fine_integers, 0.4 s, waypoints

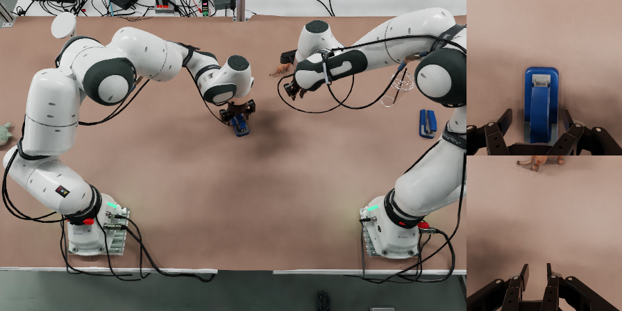R 459 -224 91, -1 -1 -100, 32 -95 0, 32. L 384 18 18, -2 -1 -100, 36 -93 0, 80. Camera -286 19 1137, 42 1 -91, 1 -100 -1
45872,-22386,9093,30960,5050,-101,3215,38392,1759,1786,30813,5805,-356,8014

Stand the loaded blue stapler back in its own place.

45927,-22361,9056,30971,5112,-72,3229,39142,1571,1358,30952,5434,-109,7985
